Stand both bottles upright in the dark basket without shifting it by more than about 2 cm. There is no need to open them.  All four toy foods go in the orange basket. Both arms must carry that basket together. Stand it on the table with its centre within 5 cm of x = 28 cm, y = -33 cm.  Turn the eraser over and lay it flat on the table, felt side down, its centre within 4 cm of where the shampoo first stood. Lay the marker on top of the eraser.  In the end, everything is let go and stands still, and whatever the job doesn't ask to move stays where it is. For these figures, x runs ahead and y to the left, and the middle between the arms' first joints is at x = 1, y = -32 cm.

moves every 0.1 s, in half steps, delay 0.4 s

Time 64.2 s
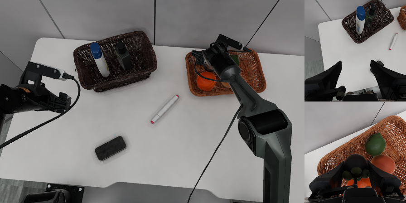C569 R562699363520591536587500451057 L432656314511591540596500473080

R502520498498498498513
R502518498
R502518498
R502518498
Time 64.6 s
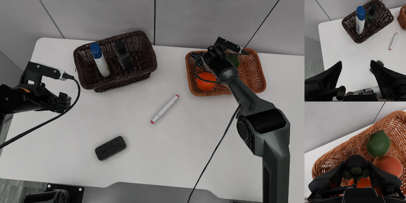C569 R562701364520591537587501451072 L432656314511591540596500473080

R502516498
R502510500
R502506500
hold
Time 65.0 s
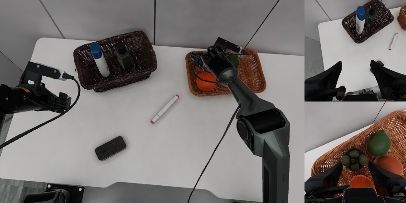C569 R562702364520591537588500452072 L432656314511591540596500473080

hold
hold
R499484494 L507508493494506505500
R497466488 L515518485491510507500
